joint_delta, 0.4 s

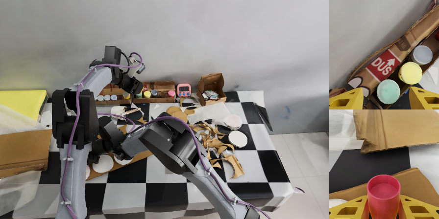R joints 52 140 85 28 -38 -16, 289 300 34, -5 94 -35, 100 4 -2, 23. L joints -9 138 121 -38 24 29, 582 76 95, 46 -48 -75, -71 -70 0, 41. Camera -110 2 723, 66 -5 -75, -7 -100 0

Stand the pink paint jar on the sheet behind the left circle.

R499502506495510501485 L501500497497501500501
